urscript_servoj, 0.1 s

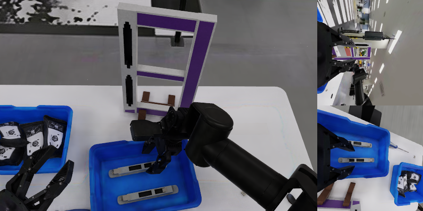R joints -57 -21 68 -69 5 26 70, 502 -28 73, -7 37 -92, 98 19 0, 58. L joints 13 63 -31 -113 40 -45 0, 406 171 331, 75 -61 26, -63 -77 0, 50. Camera 147 8 918, 55 -8 -83, -4 -100 6
servoj([-0.9982, -0.3705, 1.1954, -1.2017, 0.0918, 0.4568, 1.2147]) # right
rq_move(112) # right
servoj([0.2218, 1.1074, -0.5430, -1.9644, 0.7055, -0.7803, 0.0060]) # left
rq_move(133) # left

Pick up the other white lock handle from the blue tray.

servoj([-1.0179, -0.3366, 1.1888, -1.1156, 0.0830, 0.4157, 1.2188]) # right
rq_move(113) # right
rq_move(132) # left
